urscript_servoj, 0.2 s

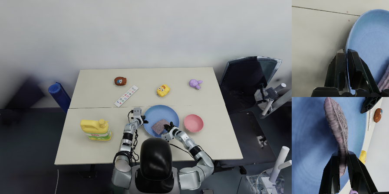R joints -38 -44 39 5 -41 -6 28, 352 -79 57, 61 51 -60, 50 35 80, 10. L joints -54 10 0 40 -33 43 0, 429 69 31, 69 -35 -64, -12 -92 37, 4. Camera -103 40 1098, 55 2 -84, 5 -100 1
servoj([-0.6631, -0.7766, 0.6729, 0.0826, -0.7135, -0.1007, 0.4920]) # right
rq_move(224) # right
servoj([-0.9417, 0.1698, 0.0013, 0.6981, -0.5802, 0.7452, 0.0053]) # left
rq_move(242) # left

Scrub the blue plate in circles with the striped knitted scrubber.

servoj([-0.7046, -0.8056, 0.6580, 0.2018, -0.6797, -0.1833, 0.4600]) # right
rq_move(255) # right
rq_move(255) # left
